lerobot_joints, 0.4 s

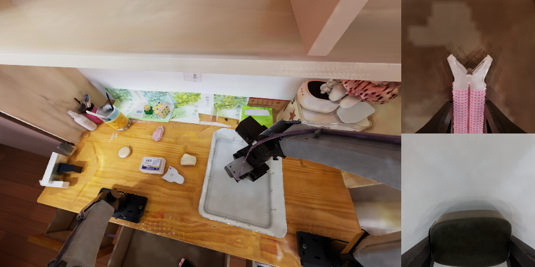R joints 46 109 64 -44 -15 -85, 199 -87 208, -16 20 -97, 76 65 1, 58. L joints -124 132 55 -4 -1 -11, -189 61 53, -6 -14 -99, -92 38 0, 27. Camera 52 5 744, 46 17 -87, 19 -98 -9
{"right_j1.pos": 45.7, "right_j2.pos": 108.9, "right_j3.pos": 64.1, "right_j4.pos": -43.6, "right_j5.pos": -14.7, "right_j6.pos": -85.1, "right_grip.pos": 65, "left_j1.pos": -124.0, "left_j2.pos": 132.5, "left_j3.pos": 55.1, "left_j4.pos": -3.9, "left_j5.pos": -1.5, "left_j6.pos": -11.3, "left_grip.pos": 30}

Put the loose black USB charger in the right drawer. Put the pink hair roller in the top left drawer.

{"right_j1.pos": 45.9, "right_j2.pos": 108.8, "right_j3.pos": 63.3, "right_j4.pos": -43.7, "right_j5.pos": -14.1, "right_j6.pos": -85.0, "right_grip.pos": 20, "left_j1.pos": -123.8, "left_j2.pos": 135.1, "left_j3.pos": 55.0, "left_j4.pos": -3.4, "left_j5.pos": -1.6, "left_j6.pos": -12.0, "left_grip.pos": 46}
